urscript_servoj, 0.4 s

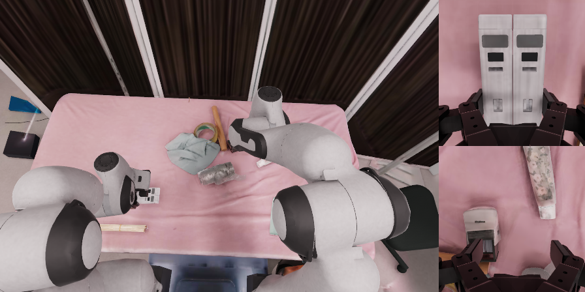R joints 9 13 2 -128 -1 143 32, 543 -146 132, 4 0 -100, -91 -41 -3, 76. L joints 11 -6 -3 -171 -3 165 52, 310 300 56, 0 -1 -100, -100 -8 0, 58. Camera 25 -26 1077, 46 2 -89, 7 -100 2
servoj([0.1548, 0.2220, 0.0343, -2.2379, -0.0219, 2.4945, 0.5641]) # right
rq_move(27) # right
servoj([0.1997, -0.1084, -0.0548, -2.9910, -0.0556, 2.8846, 0.9112]) # left
rq_move(81) # left

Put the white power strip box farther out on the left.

servoj([0.1741, 0.3669, 0.0480, -2.0601, -0.0262, 2.4239, 0.5535]) # right
rq_move(11) # right
servoj([0.1942, 0.0937, -0.0233, -2.9576, 0.0314, 3.0512, 0.8711]) # left
rq_move(201) # left
